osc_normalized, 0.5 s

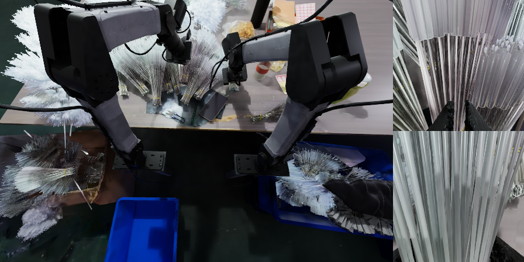R 406 -156 36, 42 -18 -89, 7 -97 23, 55. L 418 75 126, 38 -23 -90, -18 -97 17, 12. Camera -87 0 553, 38 3 -92, 4 -100 -2

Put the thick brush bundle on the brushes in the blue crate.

[-0.152, -0.019, 0.355, 0.010, -0.020, 0.001, 0.70, 0.000, 0.000, 0.000, 0.000, 0.000, 0.000, 0.75]
